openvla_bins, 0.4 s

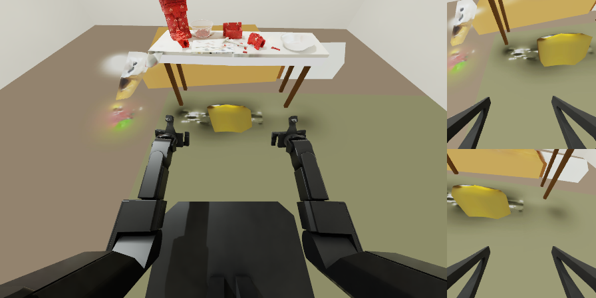R 301 -75 630, 8 -41 91, 99 -6 -11, 99. L -236 -75 630, -7 -39 92, 99 7 10, 99. Base. Camera 397, 1 -50 -87

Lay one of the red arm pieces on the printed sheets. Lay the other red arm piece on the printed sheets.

132 115 61 119 117 132 253 115 96 65 113 137 123 252 128 128 128
